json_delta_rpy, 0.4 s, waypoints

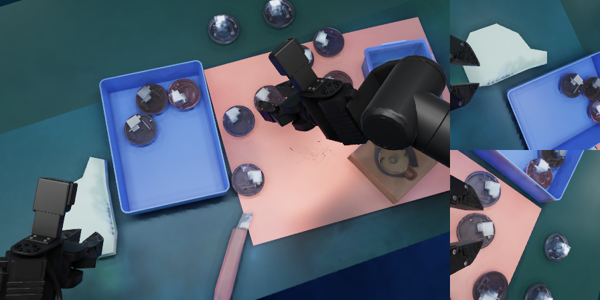R 516 -72 73, 39 38 -84, 69 -73 0, 42. L 236 249 141, 33 -6 -94, -17 -98 0, 25. Camera 148 18 1046, 26 0 -97, 1 -100 0

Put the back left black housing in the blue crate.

{"right": {"position": {"x": 18.5, "y": 16.9, "z": -30.4}, "rotation": {"roll": 0.0, "pitch": -0.4, "yaw": 0.1}}, "left": {"position": {"x": -0.1, "y": 0.0, "z": -0.1}, "grip": 0.24}}
